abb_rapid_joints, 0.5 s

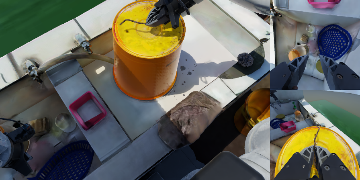R joints -177 8 173 -92 56 23 53, 467 -291 176, 37 61 -70, 86 -52 1, 4. L joints -56 -43 68 -122 -61 44 -28, 369 239 109, 19 4 -98, -97 -17 -19, 31. Camera 118 30 725, 32 -23 -92, -60 -80 0
T_ROB_R: MoveAbsJ [-176.9,8.2,173.0,-92.4,56.4,22.6,53.4], vmax, fine, tool0;
T_ROB_R: g_MoveTo 4.0;
T_ROB_L: MoveAbsJ [-56.1,-42.6,68.5,-122.3,-61.0,44.4,-27.7], vmax, fine, tool0;
T_ROB_L: g_MoveTo 30.9;

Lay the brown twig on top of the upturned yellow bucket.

T_ROB_R: MoveAbsJ [-177.5,9.4,170.3,-91.6,56.7,20.4,51.7], vmax, fine, tool0;
T_ROB_R: g_MoveTo 0.0;
T_ROB_L: g_MoveTo 31.8;
